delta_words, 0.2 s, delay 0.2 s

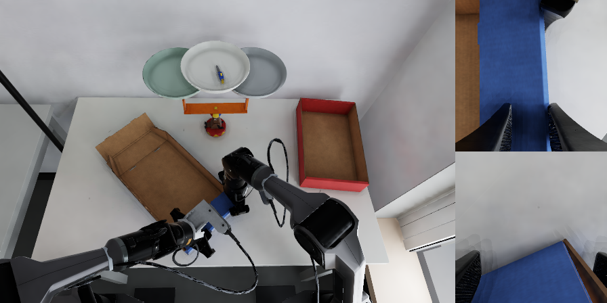R 38 828 295, -8 100 -6, 28 -3 -96, 93. L -40 778 191, 34 89 32, 68 1 -73, 32. Camera 850, 3 87 48, 100 -3 0

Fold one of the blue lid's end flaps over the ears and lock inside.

R up 2 away 6 tipaway 2 cw 1 tipleft 1 open 1 L left 5 down 25 near 3 tipnear 1 ccw 2 tipleft 1 close 14
